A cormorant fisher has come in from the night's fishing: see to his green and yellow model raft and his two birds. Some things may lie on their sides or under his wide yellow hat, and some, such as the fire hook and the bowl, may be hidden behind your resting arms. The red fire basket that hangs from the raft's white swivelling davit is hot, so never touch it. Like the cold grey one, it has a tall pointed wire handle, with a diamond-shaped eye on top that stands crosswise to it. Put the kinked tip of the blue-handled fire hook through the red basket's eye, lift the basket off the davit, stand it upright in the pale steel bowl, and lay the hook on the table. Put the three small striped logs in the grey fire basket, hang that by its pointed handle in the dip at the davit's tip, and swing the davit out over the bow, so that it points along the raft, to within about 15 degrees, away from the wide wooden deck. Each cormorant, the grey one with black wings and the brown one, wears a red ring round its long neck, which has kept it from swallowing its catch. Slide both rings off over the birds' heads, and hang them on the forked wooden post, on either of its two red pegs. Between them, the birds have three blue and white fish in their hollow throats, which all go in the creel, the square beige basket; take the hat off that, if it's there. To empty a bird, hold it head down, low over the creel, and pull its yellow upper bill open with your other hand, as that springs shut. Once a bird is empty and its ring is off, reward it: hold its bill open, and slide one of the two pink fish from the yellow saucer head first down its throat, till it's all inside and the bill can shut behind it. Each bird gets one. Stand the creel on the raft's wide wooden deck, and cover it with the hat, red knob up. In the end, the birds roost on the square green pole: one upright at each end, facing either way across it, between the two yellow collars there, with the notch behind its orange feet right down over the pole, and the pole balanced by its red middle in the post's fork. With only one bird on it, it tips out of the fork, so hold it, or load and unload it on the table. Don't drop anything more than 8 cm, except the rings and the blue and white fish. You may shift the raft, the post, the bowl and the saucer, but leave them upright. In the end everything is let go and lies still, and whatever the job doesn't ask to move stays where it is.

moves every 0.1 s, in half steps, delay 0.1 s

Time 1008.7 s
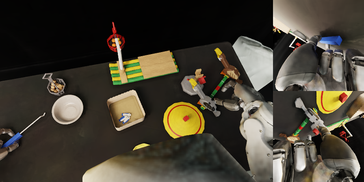C566 R584673322471591530432502427042e598653206 L378695286539583539429500570027e394600199

hold
hold
hold
L500500500500500500471
L500500500500502500471
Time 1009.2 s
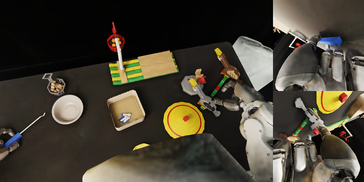C566 R584673322471591530432502427042e598653206 L378695286539583539429500570022e394600200

L500500500500502500488
L500500500500500500488
L502500500500500500488
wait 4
L503476505
L508450508
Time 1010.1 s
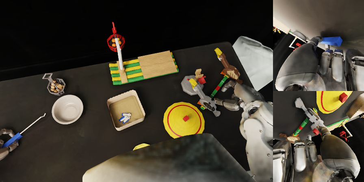C566 R584673322471591530432502427042e598653206 L379694287539583539429500570016e394600199

L523438530
L543436552
L551432560
L548432557
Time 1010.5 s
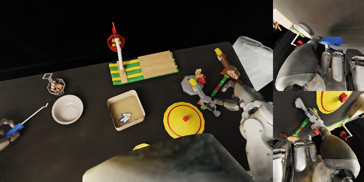C566 R584673322471591530432502427042e598653206 L386681295539583539429500570016e393595196

L550434558
L550436558
L529464532
L506490508
